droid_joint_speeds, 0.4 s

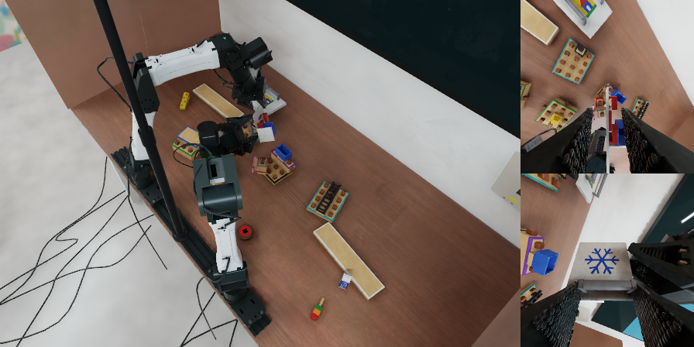R joints 61 103 51 42 55 -107, 339 75 213, 99 10 -10, 4 44 90, 63. L joints -18 106 108 -72 0 -61, 398 118 242, 33 -12 -94, 62 -73 31, 40. Camera -168 -549 1070, 38 44 -81, 76 -65 0

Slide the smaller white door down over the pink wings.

[0.00, 0.00, 0.00, 0.00, 0.00, 0.00, 0.76, 0.00, 0.02, -0.11, 0.13, 0.00, 0.00, 0.56]
